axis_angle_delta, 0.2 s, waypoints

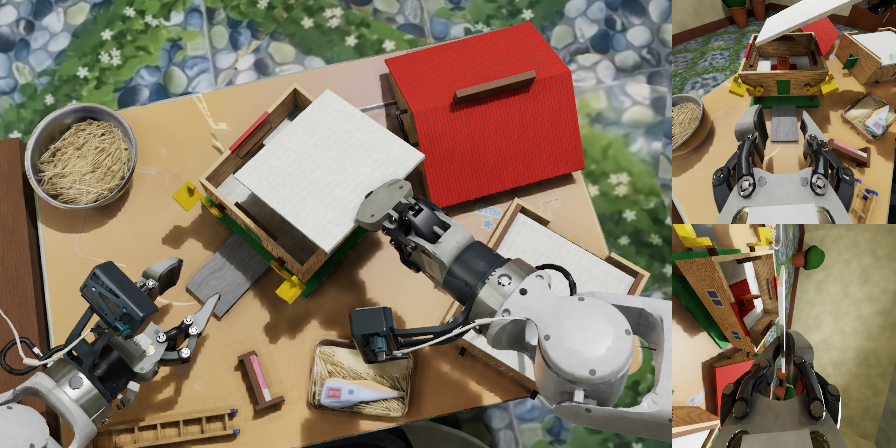R 380 -61 165, 73 61 -31, 28 14 95, 5. L 341 128 87, 62 -74 -26, -77 -64 0, 46. Camera 164 8 949, 25 -4 -97, -14 -99 0

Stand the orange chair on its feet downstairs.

right position: 0.6 3.0 -0.4; rotation: 0.95 0.27 0.13 1.0; gripper: 0.0
left position: 0.0 0.0 -0.1; rotation: -0.50 0.31 0.81 0.4; gripper: 4.7
